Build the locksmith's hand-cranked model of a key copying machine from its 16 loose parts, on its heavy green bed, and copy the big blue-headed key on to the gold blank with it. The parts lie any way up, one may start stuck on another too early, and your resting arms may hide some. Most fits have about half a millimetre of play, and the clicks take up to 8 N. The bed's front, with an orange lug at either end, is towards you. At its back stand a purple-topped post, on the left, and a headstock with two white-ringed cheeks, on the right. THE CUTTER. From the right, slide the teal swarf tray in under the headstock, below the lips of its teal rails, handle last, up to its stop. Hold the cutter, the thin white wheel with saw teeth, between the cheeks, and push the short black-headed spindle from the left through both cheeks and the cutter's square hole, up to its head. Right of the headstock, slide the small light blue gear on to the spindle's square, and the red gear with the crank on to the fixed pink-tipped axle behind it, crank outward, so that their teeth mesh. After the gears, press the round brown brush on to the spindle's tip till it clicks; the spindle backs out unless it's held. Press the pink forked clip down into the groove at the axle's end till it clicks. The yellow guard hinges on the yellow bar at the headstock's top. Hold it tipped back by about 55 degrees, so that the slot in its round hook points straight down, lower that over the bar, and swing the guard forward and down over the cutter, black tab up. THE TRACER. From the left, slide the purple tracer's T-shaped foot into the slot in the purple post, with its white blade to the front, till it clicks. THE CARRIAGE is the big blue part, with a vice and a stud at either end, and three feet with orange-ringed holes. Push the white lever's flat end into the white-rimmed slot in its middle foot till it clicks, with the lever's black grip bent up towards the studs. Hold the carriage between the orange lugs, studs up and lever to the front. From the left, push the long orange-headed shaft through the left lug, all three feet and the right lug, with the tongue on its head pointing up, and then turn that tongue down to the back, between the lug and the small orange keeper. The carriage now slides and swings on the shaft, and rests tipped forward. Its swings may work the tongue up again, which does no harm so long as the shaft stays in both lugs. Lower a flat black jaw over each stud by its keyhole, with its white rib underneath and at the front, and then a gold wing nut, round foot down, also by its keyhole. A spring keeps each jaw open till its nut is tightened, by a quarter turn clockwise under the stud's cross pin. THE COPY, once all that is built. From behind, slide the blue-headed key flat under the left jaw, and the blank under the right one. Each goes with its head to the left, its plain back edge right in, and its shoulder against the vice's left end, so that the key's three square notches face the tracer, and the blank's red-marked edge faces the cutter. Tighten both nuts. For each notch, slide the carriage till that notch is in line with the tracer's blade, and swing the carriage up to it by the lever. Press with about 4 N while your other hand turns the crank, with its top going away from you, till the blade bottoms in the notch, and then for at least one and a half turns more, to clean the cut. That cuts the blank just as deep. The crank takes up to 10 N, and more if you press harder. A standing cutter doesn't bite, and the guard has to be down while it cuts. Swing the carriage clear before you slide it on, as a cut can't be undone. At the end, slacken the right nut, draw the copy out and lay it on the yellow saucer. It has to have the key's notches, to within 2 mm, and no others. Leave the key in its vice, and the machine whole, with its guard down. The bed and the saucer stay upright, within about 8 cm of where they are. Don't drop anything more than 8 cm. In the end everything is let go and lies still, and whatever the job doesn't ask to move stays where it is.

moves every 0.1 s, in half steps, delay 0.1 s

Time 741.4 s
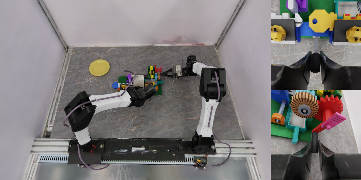C561 R535726405402521506495452588015 L493719364494570571600503506019

L512496503
L512496503
L512496503
L510498502
L510498502
L510498502
L510498502
L510498502
L510498502
L510498502
L509498504
L507498503
L507498503
L508498501
L507498503
L509496504503504493490
L511496505506508492490
L511496505507510488490
L509496504506512485490
L507498503505510487490
L504500502502508490490
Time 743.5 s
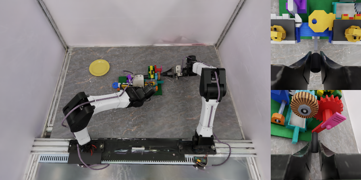C561 R535726405402521506495452588015 L493718364497569572600500504019

L509502499501502498490
L512502497501496503490
L512502497
L510502498
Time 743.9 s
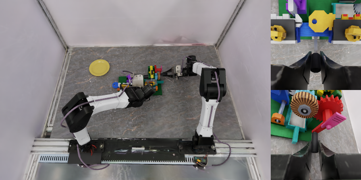C561 R535726405402521506495452588015 L494718364497569573600500504019

L505504498
L502504496
L502504496
L502504496
L502504496
L502504496
L502504496
L502504496
L502504496
L502504496
L502504496
L497504497508496506490
L494504498516494509490
L488506497518492510490
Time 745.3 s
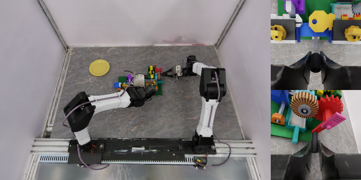C561 R535726405402521506495452588015 L495718364496568573600500505019

L482506497517492511490
L480506496513492510490
L482508497509494508490
L484508497508500501490
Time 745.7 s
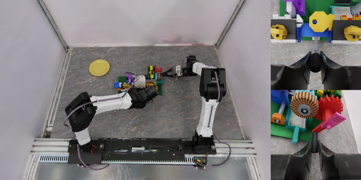C561 R535726405402521506495452588015 L495717364495565576600501506019

L487508499508508497490
L487504501502506496490
L488500503496506500490
L490496509488504502490
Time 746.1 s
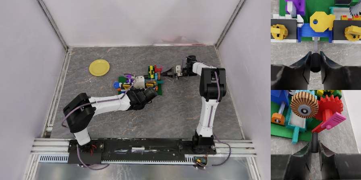C561 R535726405402521506495452588015 L495718364497563578600499505019

L491490511485502500490
L491492511487502501490
L489492511492502503490
L489494511
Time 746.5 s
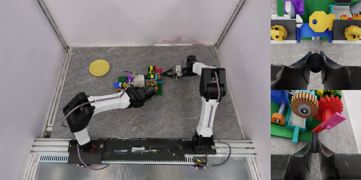C561 R535726405402521506495452588015 L495717365498567574600498504019

L489492511
L489492511
L489492511
L489492511
L489492511
L489492511
L489492511
L489492511
L489492511
L489492511
L488500503506500507490
L484506496512500512490
L476510494513500516490
L468514493514498519490
L458514495510496522490
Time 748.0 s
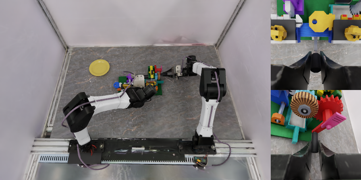C561 R535726405402521506495452588015 L495718364498567575600499504019

L452516495507496525490
L452516495505496524490
L452516495505496524490
L464514493506498518490
L473512493505500513490
L473512493505500513490
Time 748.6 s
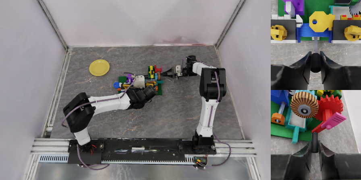C561 R535726405402521506495452588015 L495718364497565576600499504019

L480506496503502508490
L487500501501502503490
L488496503499502502490
L487494505495502502490
L487490510493500501490
L488486512491500501490
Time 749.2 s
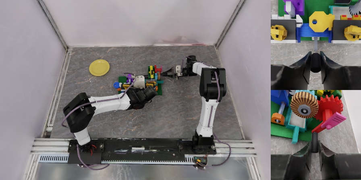C561 R535726405402521506495452588015 L495718364497565576600499504019

L489488511493500501490
L489488511
L489490511
L489488511
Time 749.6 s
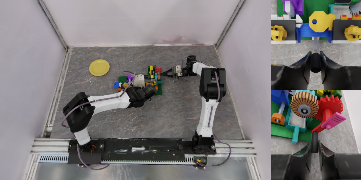C561 R535726405402521506495452588015 L495717365498568574600498504019

L489488511
L489488511
L489488511
L489490511
L489488511
L489488511
L489488511
L489490511
L489488511
L490498502509500504490
L494506493517502505490
L487512490525500508490
L481514490533500510490
L477516488533498510490
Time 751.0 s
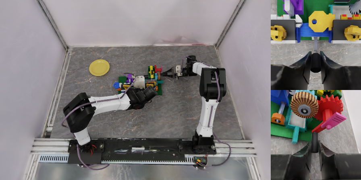C561 R535726405402521506495452588015 L495718364498564577600499503019

L472518488532498511490
L473516491523498512490
L471514492516498513490
L471506496503498512490
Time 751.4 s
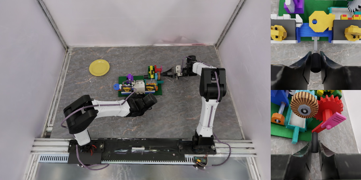C561 R535726405402521506495452588015 L495721362498553584600498503019

L471502501495498513490
L475496502487500510490
L478490506483500510490
L482486507482500507490
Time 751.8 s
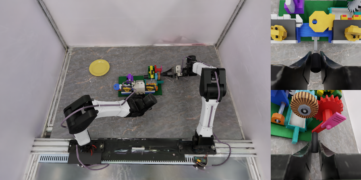C561 R535726405402521506495452588015 L495720362498554584600498503019

L485484509486500503490
L484490506490500502490
L485494505493500501490
L486494503
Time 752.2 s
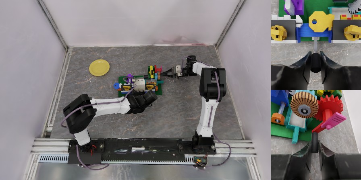C561 R535726405402521506495452588015 L495719363498558581600499503019

L486494503
L486494503
L486494503
L486496503
L486496503
L486496503
L486494503
L486496503
L486496503
L486496503
L481500498502498505490
L476506494506498507490
L466510492509498510490
L458514491512498512490
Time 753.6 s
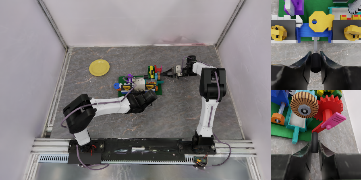C561 R535726405402521506495452588015 L495719363498559581600499503019

L454514491512496514490
L449514493506496516490
L451508497497496518490
L455504498489498517490
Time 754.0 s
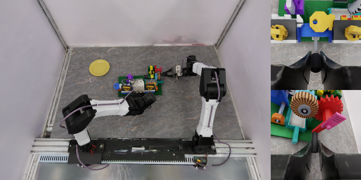C561 R535726405402521506495452588015 L495720363499555583600497503019

L461500501486498513490
L469496502482500512490
L472492504485500509490
L476490505488500508490
